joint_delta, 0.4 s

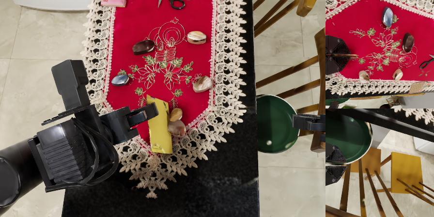R joints -36 -85 55 -122 -113 33 -25, 387 -272 -39, 38 30 -87, 13 -95 -27, 6. L joints -11 48 -27 -140 120 19 67, 378 60 56, 51 -45 -73, 7 -83 56, 1. Camera 148 5 720, 33 5 -94, 2 -100 -4

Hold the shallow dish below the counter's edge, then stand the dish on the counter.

R500500500500500500500494 L404305352565392480600499
